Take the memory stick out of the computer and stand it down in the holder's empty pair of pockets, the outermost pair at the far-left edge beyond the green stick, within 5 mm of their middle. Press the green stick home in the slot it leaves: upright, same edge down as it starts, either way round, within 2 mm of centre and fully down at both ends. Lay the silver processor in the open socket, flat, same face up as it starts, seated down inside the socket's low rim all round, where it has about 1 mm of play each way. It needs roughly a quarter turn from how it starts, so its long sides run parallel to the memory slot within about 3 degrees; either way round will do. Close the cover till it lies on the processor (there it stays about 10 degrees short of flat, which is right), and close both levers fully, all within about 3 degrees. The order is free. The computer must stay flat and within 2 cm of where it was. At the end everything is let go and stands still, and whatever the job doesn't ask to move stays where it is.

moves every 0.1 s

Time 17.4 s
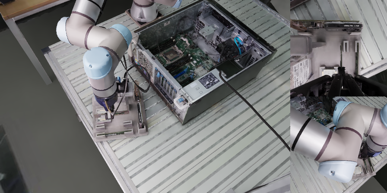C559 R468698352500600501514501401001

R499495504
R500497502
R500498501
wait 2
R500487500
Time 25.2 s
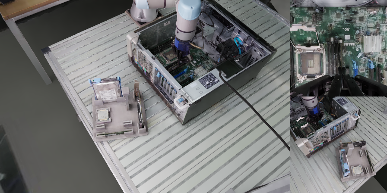C559 R539709421502600502556500417001

R500503500
R501503500499500502498
R501503500
R501503500
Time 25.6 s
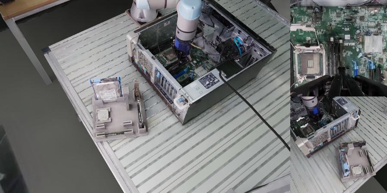C559 R539709421501600501556500417001

R501503500
R501503500
R500502500
hold
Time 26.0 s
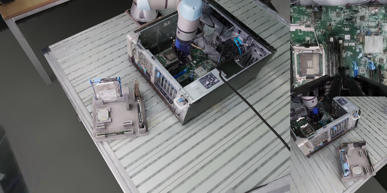C559 R539710420500600501556500417001

hold
hold
R500501501499500500514
R500501501499500500509
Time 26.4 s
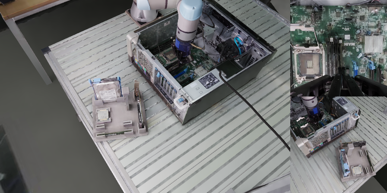C559 R539710420500600500556500417001

R500501501500500500509
R500501501500500500509
R500491500
R500481500
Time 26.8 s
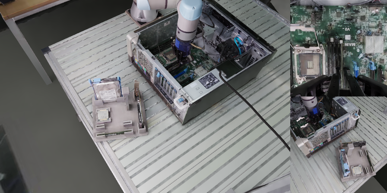C559 R539710421500600500556500417010

R500470500
R500462499
R493465505499500500494
R486471511499500500494
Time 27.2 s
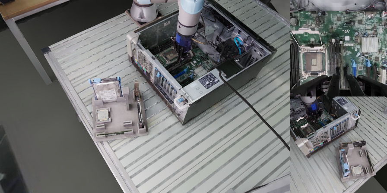C559 R539702421500600500556500417010

R479482519500500500489
R476491524500500500489
R480505522500500500494
R486515516500500500495
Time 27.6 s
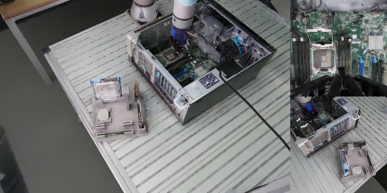C559 R534700426500600500556500417001

R492524509
R496530503
R499532500
R500531499
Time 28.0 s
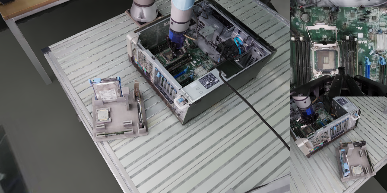C559 R532706428500600500556500417000

R500525499
R500519500
R500512500
R500507500
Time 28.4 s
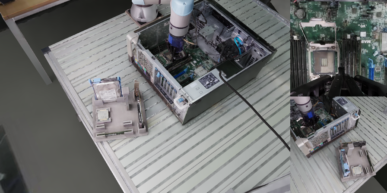C559 R532711427500600500556500417000

R500504500
hold
hold
hold
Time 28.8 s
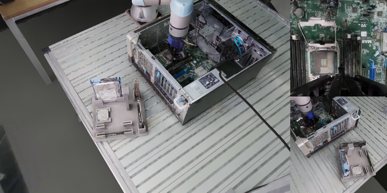C559 R532712427500600500556500417000

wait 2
R501487499500502500500
R501474498500503500500
R503449495500506500514
R505428492499508500508
R505409490499511500514
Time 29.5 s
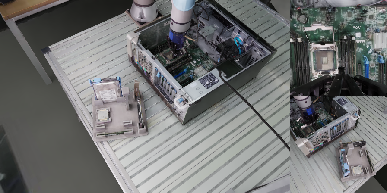C559 R533702427500600501552500415005

R506396488499513500514
R491398477500522500512
R477403466500531500511
R455428452500542500515
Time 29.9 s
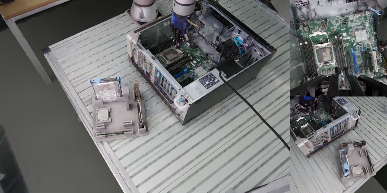C559 R532679421500600500537500407017

R437450440500550500513
R425471432500555500513
R417485427500558500511
R413493425500560500512
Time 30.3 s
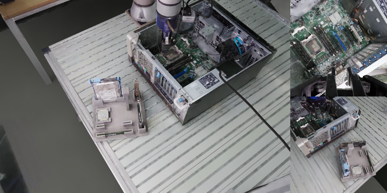C559 R516670406500600500494500400029

R411497424500561500511
R410498423500561500513
R409499423500561500511
R409499423500561500513
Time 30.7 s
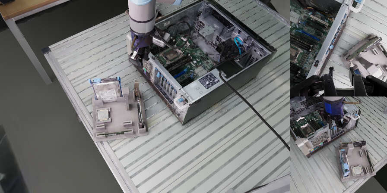C559 R495669387500600500446500416040

R409500423500561500511
R409502423500561500513
R409505424500561500511
R418526434500554500511
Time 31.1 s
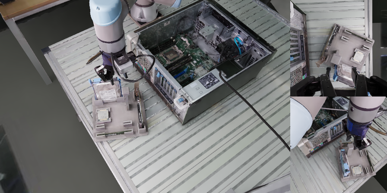C559 R474670368500600500412501453051

R426547444500548500509
R446570463500534500505
R462586479500522501500
R477586492500512500500
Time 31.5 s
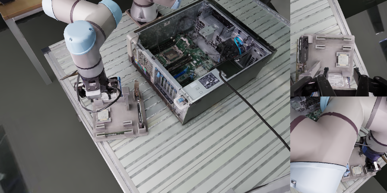C559 R459684357500600500402500483058

R486582500500506500500
R492567504
R495554504
R497540504
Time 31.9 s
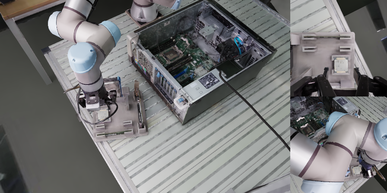C559 R457701358500600500401500486058

R498530503
R498522502
R498516501
R499510501
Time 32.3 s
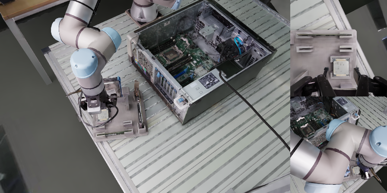C559 R457707358500600500401500486058

R499506501
R499504501
R499502500
hold
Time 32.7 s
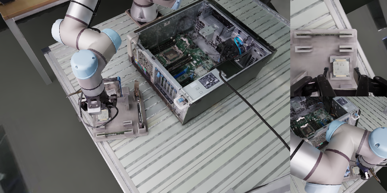C559 R457708358500600500401500486058

hold
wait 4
R500506500
R500513500
R500517501
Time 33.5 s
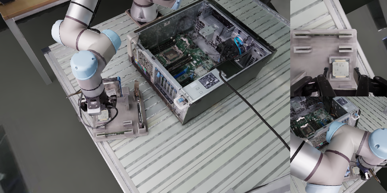C559 R456710358500600500401500486058

R500520502
R500519502500500500495
R500517502500500500495
R500513502500500500495
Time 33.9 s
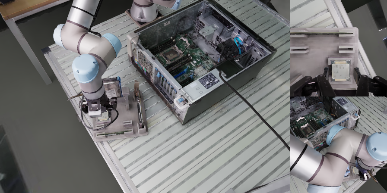C559 R456714358500600500401500486056

R501511501
R501507501
R501505501
R501503501500500500460
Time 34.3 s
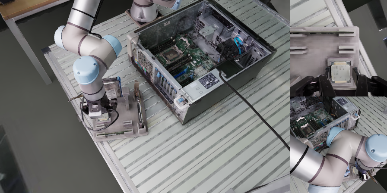C559 R456716358500600500401500486053

R501502501500500500460
R501502501500500500460
hold
R501501501501500500460
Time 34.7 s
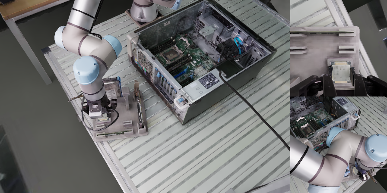C559 R456716358500600499401500486040

R501501501501500500460
R501501501501500500460
hold
hold
